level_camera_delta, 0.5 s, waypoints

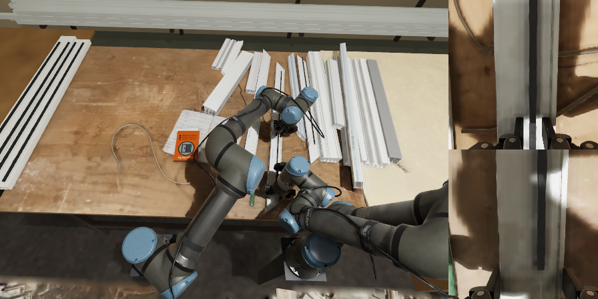R 244 1038 402, -9 100 1, 98 9 -16, 62. L 312 1028 758, -21 98 3, 96 22 -15, 21. Camera 1058, 1 84 54, 100 -1 0

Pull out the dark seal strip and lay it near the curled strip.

R500500500500500500459 L500483513500500500479
